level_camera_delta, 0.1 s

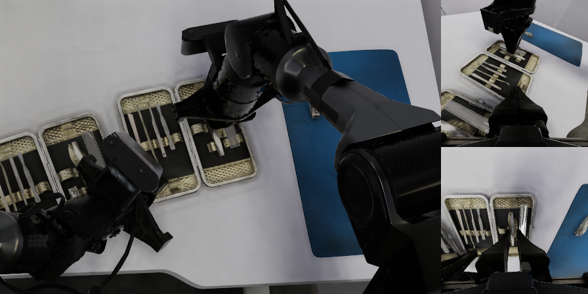R 183 820 342, 0 100 0, 95 0 31, 13. L 106 834 248, 61 61 50, 69 -11 -71, 0. Camera 851, 21 92 34, 97 -22 0

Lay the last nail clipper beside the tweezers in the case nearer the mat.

R518479508501504500506 L496506498497499502500
